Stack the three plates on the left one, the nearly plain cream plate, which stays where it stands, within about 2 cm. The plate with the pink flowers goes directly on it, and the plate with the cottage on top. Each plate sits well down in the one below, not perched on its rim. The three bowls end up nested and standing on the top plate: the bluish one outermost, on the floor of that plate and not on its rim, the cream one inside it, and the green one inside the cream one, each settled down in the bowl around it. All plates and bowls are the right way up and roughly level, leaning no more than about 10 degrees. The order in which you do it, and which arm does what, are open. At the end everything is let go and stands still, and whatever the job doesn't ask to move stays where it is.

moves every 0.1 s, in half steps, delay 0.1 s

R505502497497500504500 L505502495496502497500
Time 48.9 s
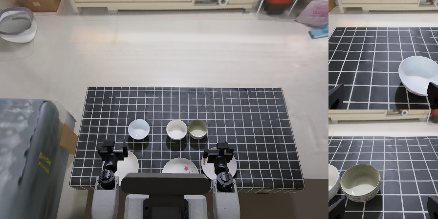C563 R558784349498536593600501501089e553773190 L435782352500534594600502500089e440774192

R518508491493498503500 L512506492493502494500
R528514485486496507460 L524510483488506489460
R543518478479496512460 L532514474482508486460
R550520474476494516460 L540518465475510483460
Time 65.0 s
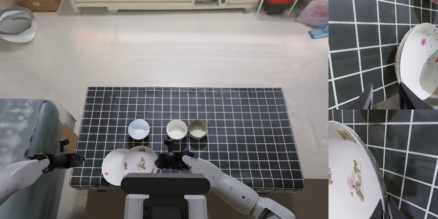C563 R483805330437576515578563506006e604767256 L393800332559575528580440491029e338682243

R435488499 L480500496
R435490499e462508535 L484502499
R431500498500496500495e457508540 L490504498
R434500513 L493504496
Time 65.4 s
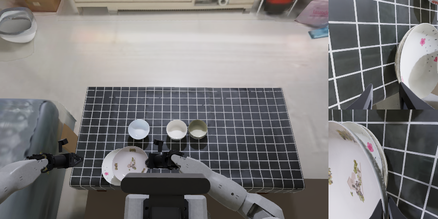C563 R471805329437576513577563508006e595771261 L391799332560575528580440491029e338680243

R438500514 L493504496
R443504500501496504495 L493504496
R456514495e475502523 L494502499
R470514496e486496526 L496502499
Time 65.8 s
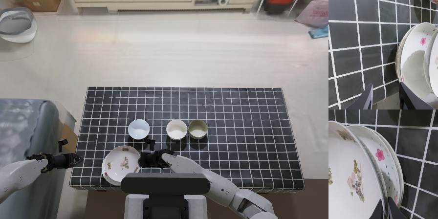C563 R461808330437576513577563509006e588772266 L391799331559576528580440492029e338680243

R480508506
R485502511
R485506503
R484508497
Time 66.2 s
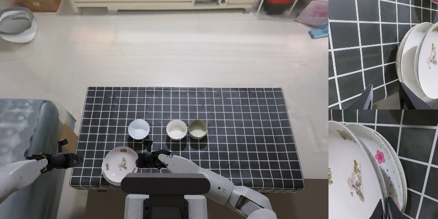C563 R459811331437577513578562509006e586772269 L391800331559576528580440492029e338680243

R484510497e496494518
R486504497e502492521
R493500505
R496500507
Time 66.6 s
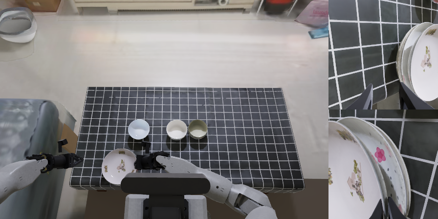C563 R456813329437576512577563510006e586771271 L391800331559576528580440492029e338680243

R497502505
R496500501
R494496499
R494494499
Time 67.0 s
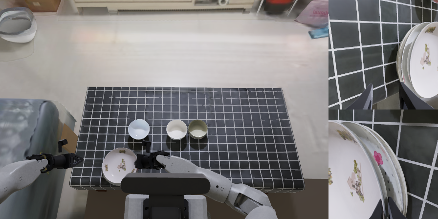C563 R457814331437577513578562509006e586771271 L391800331559576528580441492029e338680243

R494494499
R494496499
R494496499
R496496499
hold
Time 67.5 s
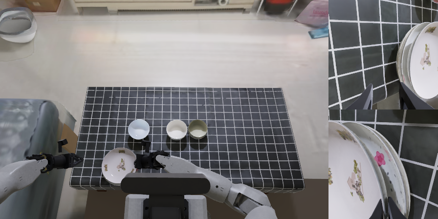C563 R456813331437576513577563510006e586771271 L391800331559576528580441492029e338680243

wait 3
R500504500
R502508498
R503514496
R503520495
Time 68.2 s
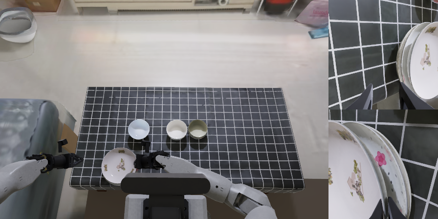C563 R456814331436576513577563510006e586771271 L391800331559576528580441492029e338680243

R505520495e507494507
R505516497e508494510
R505508503498500498514
R503500507500500498507
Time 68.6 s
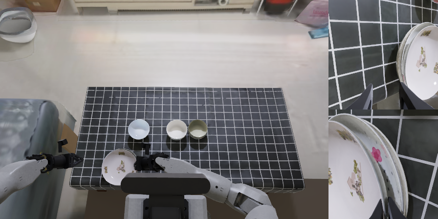C563 R456816329436576512577563510006e586771272 L391800331559576528580441492029e338680243

R503500505500500498505
R506506499
R511508498
R513504499e514490511
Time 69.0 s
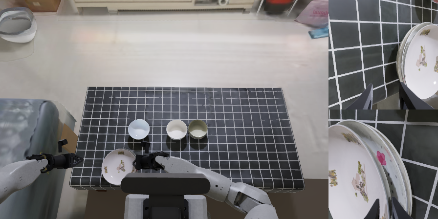C563 R455815330436575513576564510013e587770273 L391800331559576528580441492029e338680243

R522490501e524486513
R531476508
R547470510503500496516
R566470518504500493516
